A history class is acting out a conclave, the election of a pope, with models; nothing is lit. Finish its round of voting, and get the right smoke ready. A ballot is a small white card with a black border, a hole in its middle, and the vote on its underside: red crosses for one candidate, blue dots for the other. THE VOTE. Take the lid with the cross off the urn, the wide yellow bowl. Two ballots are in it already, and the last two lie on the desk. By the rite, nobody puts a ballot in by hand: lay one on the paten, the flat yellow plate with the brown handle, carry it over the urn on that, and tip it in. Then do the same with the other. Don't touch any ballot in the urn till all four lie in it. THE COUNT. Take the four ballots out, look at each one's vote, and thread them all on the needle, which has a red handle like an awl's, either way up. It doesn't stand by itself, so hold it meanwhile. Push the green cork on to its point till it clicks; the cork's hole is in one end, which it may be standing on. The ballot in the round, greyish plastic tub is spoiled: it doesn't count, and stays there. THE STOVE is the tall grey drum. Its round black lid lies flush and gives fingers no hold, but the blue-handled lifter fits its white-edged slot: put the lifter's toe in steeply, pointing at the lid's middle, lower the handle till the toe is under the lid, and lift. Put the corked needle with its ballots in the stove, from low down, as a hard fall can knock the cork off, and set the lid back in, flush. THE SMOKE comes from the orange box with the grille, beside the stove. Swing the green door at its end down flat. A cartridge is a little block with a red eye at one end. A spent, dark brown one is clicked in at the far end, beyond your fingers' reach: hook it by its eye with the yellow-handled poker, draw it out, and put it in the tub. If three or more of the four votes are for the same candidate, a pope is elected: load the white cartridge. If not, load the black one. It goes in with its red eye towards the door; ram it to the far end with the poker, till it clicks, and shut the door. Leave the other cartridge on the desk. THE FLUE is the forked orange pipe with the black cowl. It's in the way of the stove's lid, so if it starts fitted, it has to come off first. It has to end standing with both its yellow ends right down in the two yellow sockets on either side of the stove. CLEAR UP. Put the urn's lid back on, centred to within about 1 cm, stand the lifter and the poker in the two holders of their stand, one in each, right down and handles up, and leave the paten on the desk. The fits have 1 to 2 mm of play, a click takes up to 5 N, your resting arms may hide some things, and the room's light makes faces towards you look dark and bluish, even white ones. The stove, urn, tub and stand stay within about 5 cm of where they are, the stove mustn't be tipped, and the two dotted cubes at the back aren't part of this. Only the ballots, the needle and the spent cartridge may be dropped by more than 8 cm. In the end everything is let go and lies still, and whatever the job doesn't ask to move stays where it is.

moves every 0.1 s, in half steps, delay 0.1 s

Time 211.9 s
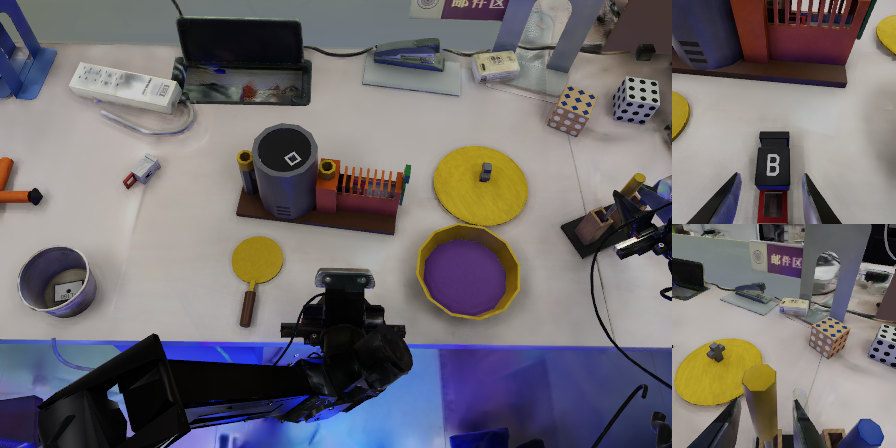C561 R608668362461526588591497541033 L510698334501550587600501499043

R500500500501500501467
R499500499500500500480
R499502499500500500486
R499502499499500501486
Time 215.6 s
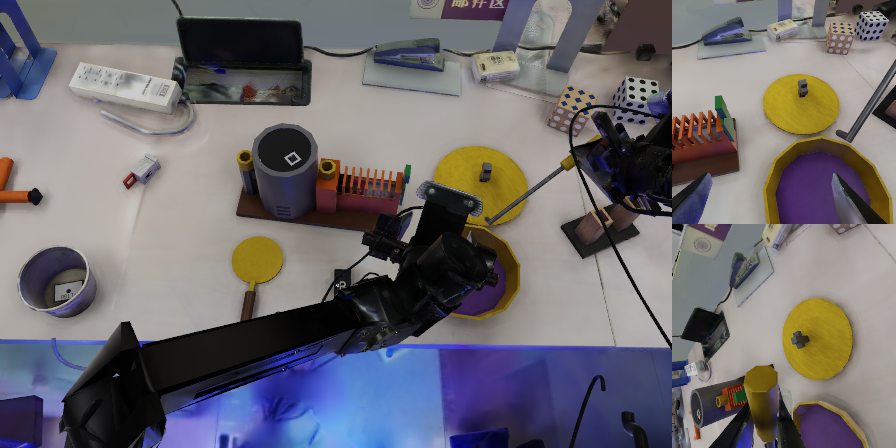C561 R585656367465568564559569459015 L543667346531550581593501464082

R476512504469528516490 L511500500
R474514505467530515490 L510502502
R476516507469530514490 L510502502
R474516505467532512490 L510502502
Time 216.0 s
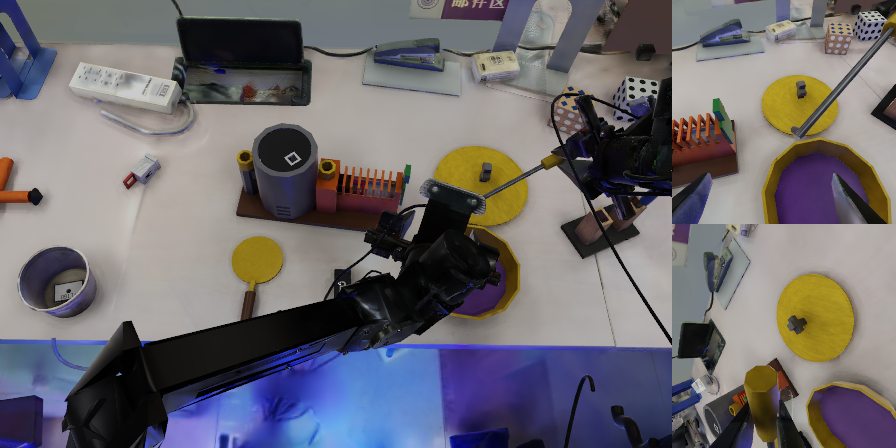C561 R579659368469577555545564437015 L543667346531550581593501463082

R476516504469534511490 L508500500
R474516505469534508490 L508500500
R474518505469534505490 L507500502
R473520504470536504490 L504500501
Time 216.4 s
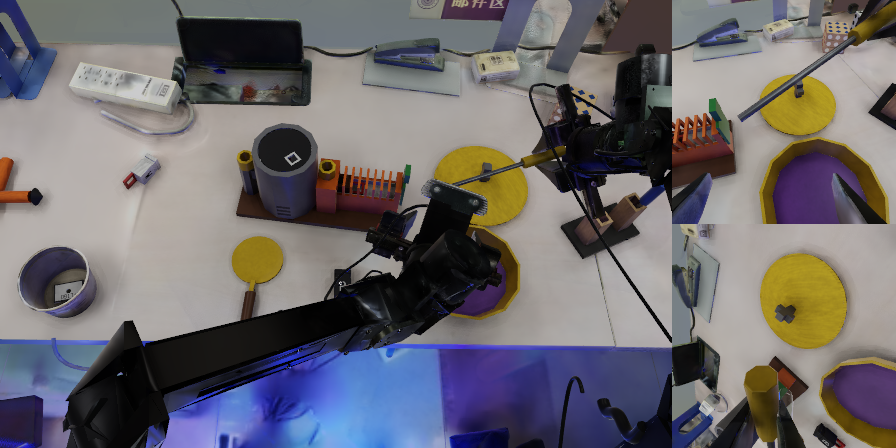C561 R574662369474585545528551419015 L544667346533550580592501462082

R474522502472538502490
R476520504473536501490
R486514503482526498490
R492512500484522498490
